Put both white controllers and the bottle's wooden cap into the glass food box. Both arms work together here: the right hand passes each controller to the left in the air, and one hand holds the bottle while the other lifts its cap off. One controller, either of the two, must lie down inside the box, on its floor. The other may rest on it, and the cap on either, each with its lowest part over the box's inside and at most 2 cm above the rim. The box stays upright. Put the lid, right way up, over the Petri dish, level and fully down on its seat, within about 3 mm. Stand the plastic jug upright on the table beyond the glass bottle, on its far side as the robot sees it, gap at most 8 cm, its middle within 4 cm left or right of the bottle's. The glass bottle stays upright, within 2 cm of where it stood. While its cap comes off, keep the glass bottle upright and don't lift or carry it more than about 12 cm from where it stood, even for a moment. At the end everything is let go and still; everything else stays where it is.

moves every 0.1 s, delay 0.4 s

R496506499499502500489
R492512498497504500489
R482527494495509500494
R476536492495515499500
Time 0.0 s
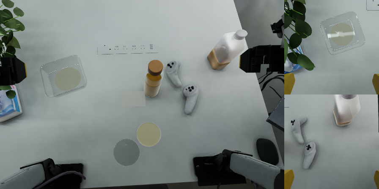C570 R590606320496588547600502505094 L414606309499588547600498506094

R470546487493520500500
R470549486492523500500
R470551486493525500500
R470551487494525500500
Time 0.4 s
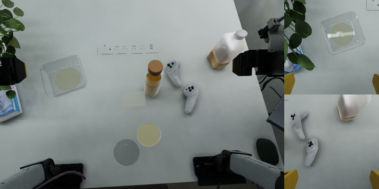C570 R587612320495591542600503506084 L414606309499588547600498506094

R472547489496523500500
R473544491498521500500
R478537493499517500500
R483531493499515499500
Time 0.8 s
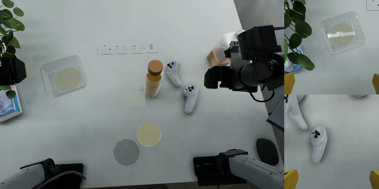C570 R572633314501596528600501492084 L414606309499588547600498506094

R490520496501512499500
R494513499502510499500
R498506501502507499500
R499502503503505499500
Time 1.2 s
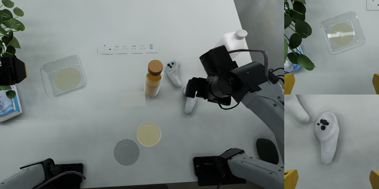C570 R563647310504597523598500480084 L414606309499588547600498506094

R500501504503504499500
R500500504502503499500
R501500504502503499500
R500500504502502499500
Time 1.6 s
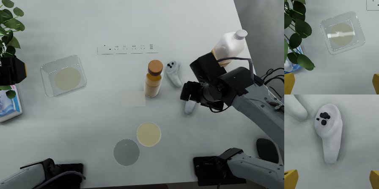C570 R560653308507598521596499472084 L414606309499588547600498506094

R500499503502502499500
hold
hold
hold
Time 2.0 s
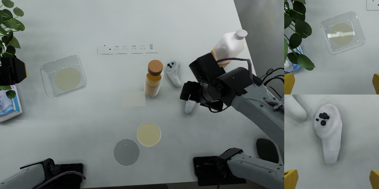C570 R560653308507597521596499471084 L414606309499588547600498506094

hold
hold
R499507503497500502500
R499515504493500503500
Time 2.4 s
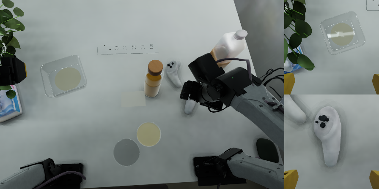C570 R560653308508597522595499469084 L414606309499588547600498506094

R499534507484500506500
R499549508477500509500
R498549506480499509500
R494539503488497509500
R493525500495497507500
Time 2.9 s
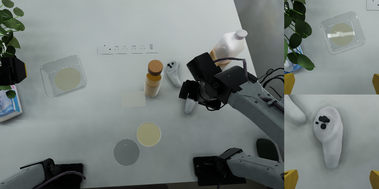C570 R560656310509598518595498468084 L414606309499588547600498506094

R497521495496497505500
R499516494496498503500
R500511495497498503500
R500507496497498503500
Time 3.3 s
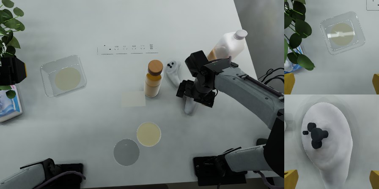C570 R560671313504600502594497466084 L414606309499588547600498506094

R500504496497498503500
R500503496498499502500
R500502497498499502500
R501502497498499502500
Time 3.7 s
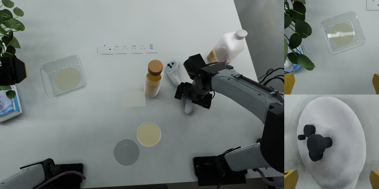C570 R559676312502600500594498467084 L414606309499588547600498506094

R500502497498499502500
R500502497
R500501497
R500501498
hold
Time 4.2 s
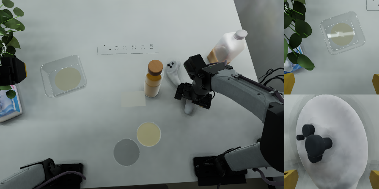C570 R559677312502600499594498467084 L414606309499588547600498506094

hold
hold
R501500500500500500460 L504500499500501500476
R501500500500500500460 L509501497500501500476
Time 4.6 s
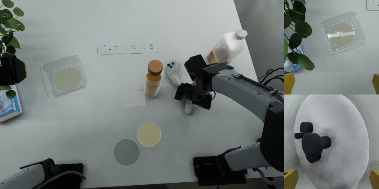C570 R559677312500600498595499468084 L414606309499588547600498506094

R501500500500500500460 L520502492499503500489
R500500500500500500460 L530502487499504500500
R500500500500500500460 L540501478500505501500
R500500500500500500460 L544502472501505501500
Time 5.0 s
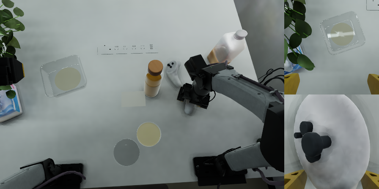C570 R559677311500600498595499468053 L414606309499589547600499506077

R500496500500500500460 L545504469501507501500
R500493500 L544506470501507501500
R499483501 L544507472501509501500
R499473503 L544508474501510500500
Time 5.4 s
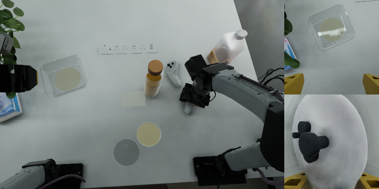C570 R560677311500600498595499468043 L426608305503590544600499495071

R497464507503500501490 L544507475501511499500
R494457515507500502490 L544507476502512499500
R490454514508501504490 L544506476503513498500
R486454510508502505490 L544505474503514498500
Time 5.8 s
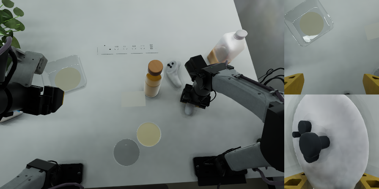C570 R560677309501600494595497468043 L444611295510590543598500478071

R474456499506504507490 L542505472503514497500
R463457491505507508490 L542506471504514497500
R449460480502511512490 L540509470506513498500
R441461474499515515490 L539510471508513498500
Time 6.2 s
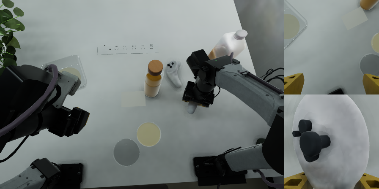C570 R560668309502600492595495468042 L461614285519590539590500457071

R435463469495520517490 L535512477511510498500
R431463466491523518490 L533512483514507498500
R430464463487525519490 L528512489515504498500
R430463461485526519490 L524512493516502498500
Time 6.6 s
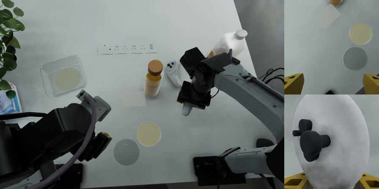C570 R550659303497599490594499466042 L477618274530588537577500437071

R434464463485525518490 L517509497514500498500
R437464466486523518490 L512506498512499499500
R447466473489520516490 L507501501509498498500
R456467476490517514490 L505499503507498498500
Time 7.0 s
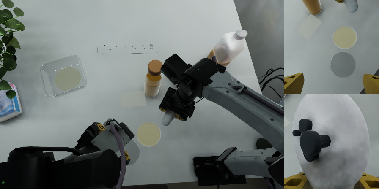C570 R531653291482596481587506451042 L490623265538582542567506426071

R469469482492513511490 L502498504505497498500
R477472486494509509490 L501498503503498499500
R484475492497506508490 L501498503502498499500
R487476496500504508490 L501498502
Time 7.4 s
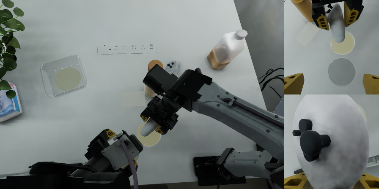C570 R514649281466590473575509435042 L494626263540578549565513425071

R489477498502502507490 L501498502
R490478499502501507490 L501498502
R491478499502501507490 L501498502
R491478499502501507490 L501499501
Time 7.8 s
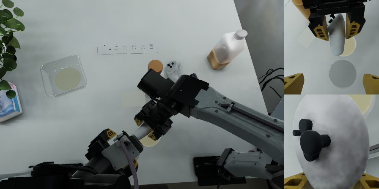C570 R509648277461587470569506428042 L494626263540576550566514426071

R492481499502501506490
R494488500502500504490
R497496500
hold
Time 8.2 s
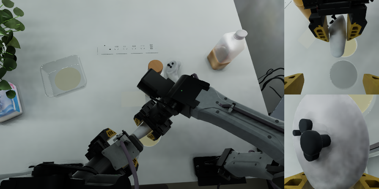C570 R509647277460587470568506427042 L494626264540576552566515427071

hold
hold
hold
L505507505
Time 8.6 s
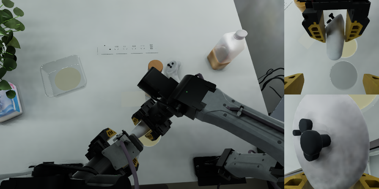C570 R507642277456585472567511427041 L494625264540575552567515427071

L509514509
L514529517500500502500
L517539525500499503500
L514537522500501505500
L508530515499502506500
L504517509499503504500
L502510506499503502500
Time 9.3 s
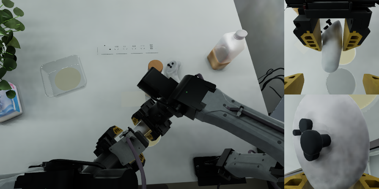C570 R506642277456585472567511427041 L500630268543573554569512429071

L500506503499503502500
L499505502499502502500
L499504501
L499504501
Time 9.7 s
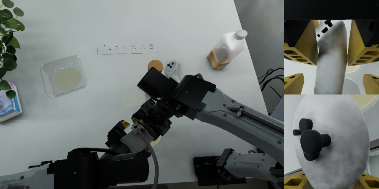C570 R506642277456585472567511427041 L503639273540574555569515429071

L499503501
L499503501
L499503501
L499502501
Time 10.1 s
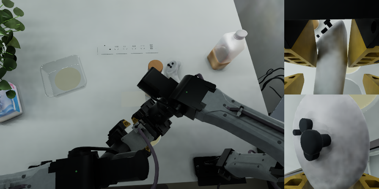C570 R506642277456585472567511427041 L504639273540574554568515429071

hold
hold
hold
L500500500500500500460
L500500500500500500460
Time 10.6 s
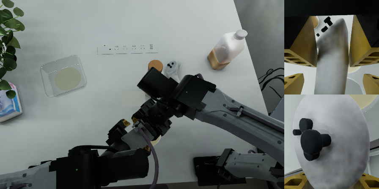C570 R506642277456585472567511427041 L503640273540575553568515428071

L500500500500500500460
L500499499499500500466
L500499499499500500467
L501499499499500500467
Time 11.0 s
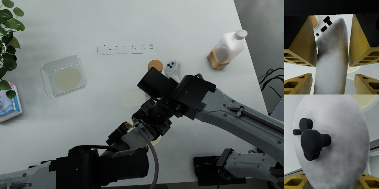C570 R506642277456585472567511427041 L503640273540575553567515428050

hold
hold
hold
hold
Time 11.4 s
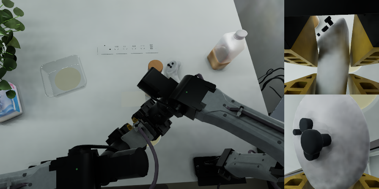C570 R507642277456585472567511427041 L503640274540575553568516428035

R501499500499500501540
R501499500499500501540
R506490503499500500540 L501498500
R511482506499500500516 L502492503502499497490
R516471510500500500510 L501491504503499497490
R519466513 L501492504503499497490
R520469513502499501500 L494490506503496496490
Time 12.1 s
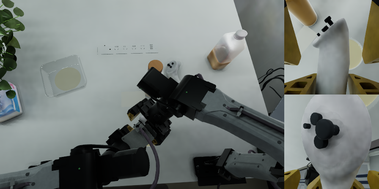C570 R506642277455585472568512427081 L503642273538577551566516427035

R520475513504497501500 L486490508504494496490
R529487517509494500500 L466488512505487495490
R537494522514491499500 L447492516505481496490
R549504529520486495500 L432499522505474497490
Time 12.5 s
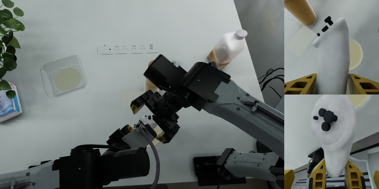C570 R511632280456585472567510426093 L503642273539577551566515427035

R557511532525482492500 L429501527506470496490
R559519535526479489500 L430506536505466497490
R560526535525476487500 L431509542504464499490
R556531539523475486500 L433512546501463502490
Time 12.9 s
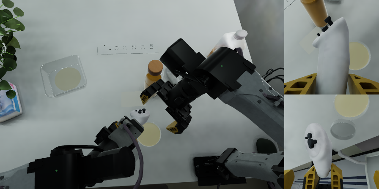C570 R519627286455587478569518430093 L493636276537572558576513436035

R553532542522474486500 L435515546498465505490
R546532544520472486500 L439518542496468504490
R541535545517471486500 L444519539495471503490
R528540544514470485500 L452519532495477501490
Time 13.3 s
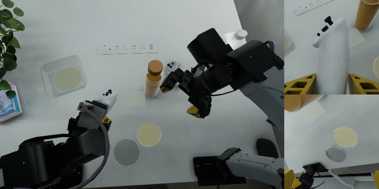C570 R535629299462592496580531448093 L472634289517567572594509468035

R519543541511470485500 L458520528495481499490
R507543536508471486500 L466520525496486497490
R502542534506474487500 L470522523496488496490
R500537528505478489500 L474523518496491496490
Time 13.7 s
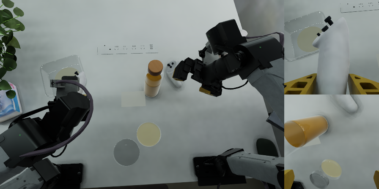C570 R547635317468594514591534477093 L450637304487568572599509509035

R499530525505482490500 L476524515495493497490
R500520518504487492500 L483522509495496498490
R501515513502490494500 L489522504495498499490
R502512506500494495500 L496518499495501499490
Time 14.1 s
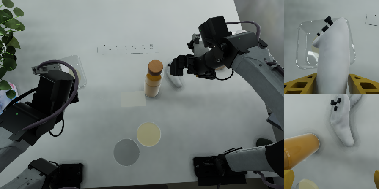C570 R547646330473595518596526507093 L438639315475569568595503531035

R502510503499496496500 L499517496495502500490
R503509501499498497500 L500516495495502501490
R502509501499499497500 L500516495495502501490
R502509501498500497500 L500515495495502501490
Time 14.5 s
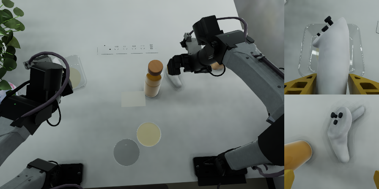C570 R547651336475595520595521521093 L432641320473569567592499539035

R503510499497500497500 L500515495495502501490
R502508499498500497500 L500512496496501501490
R501505499 L500507498
R501502499 L500503499
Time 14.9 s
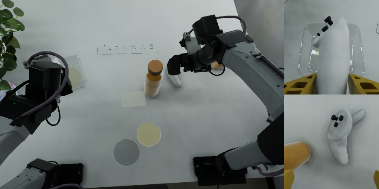C570 R547651337475595521595520524093 L431642320473570566592499538035

R501502499
R501502499
hold
hold
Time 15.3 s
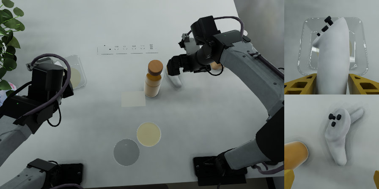C570 R547653337477595520596518524093 L431645319473572564593501537035

R499505501496498499490 L501505505500503500490
R498509502494496498490 L502510511500506500490
R495519508488490496495 L505524524499513501490
R492524512484485495500 L508535534498519501490
R489533516481481494500 L508542529496519502490
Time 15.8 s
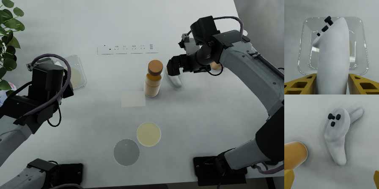C570 R547653337478596519596517524091 L432645319474572564593501537035

R488538515481479495500 L507544520495516502490
R488535510488484498500 L506535511496511501490
R491531505495489500500 L503528507498507500490
R494520501499495501500 L501520504499504500490
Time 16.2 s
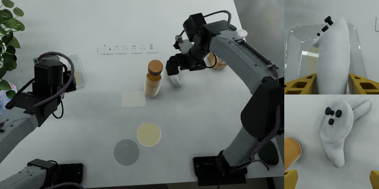C570 R546660339484599500594515530084 L432653329480570569596500528035

R495516500500497502500 L500516503
R497514498 L501511502
R499515494 L501507502
R499512493 L501504501
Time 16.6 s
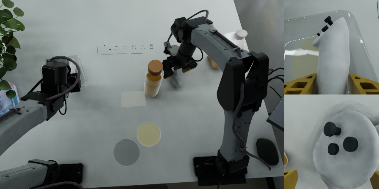C570 R544672342490598483590516541084 L433665333486572568598502518035

R499510493 L501503500
R499508494 L501503500
R499508494 L501503500
R499507494 L501503500
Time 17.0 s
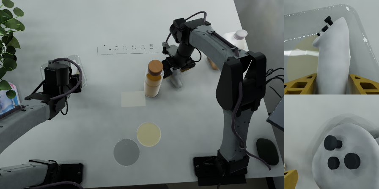C570 R543675343489598485589516543084 L433668334486572568598502517035

R499507494 L501503499
R499506495 L500503499
R498504497 L500503499
R498502498 L500502499
